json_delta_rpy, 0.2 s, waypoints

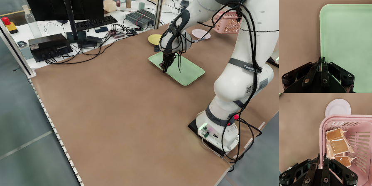R 443 -444 209, -12 4 -99, 82 -56 -12, 18. L 458 405 25, -1 0 -100, 3 -100 0, 9. Camera -61 1135 766, 47 -46 -76, -63 -77 8

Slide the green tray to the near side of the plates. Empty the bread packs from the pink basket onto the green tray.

{"right": {"position": {"x": -8.4, "y": 19.9, "z": 22.7}, "rotation": {"roll": 2.7, "pitch": -0.7, "yaw": -8.3}, "grip": 0.00}, "left": {"position": {"x": -24.4, "y": -36.0, "z": 12.0}, "rotation": {"roll": 0.4, "pitch": -0.3, "yaw": 0.7}, "grip": 0.00}}
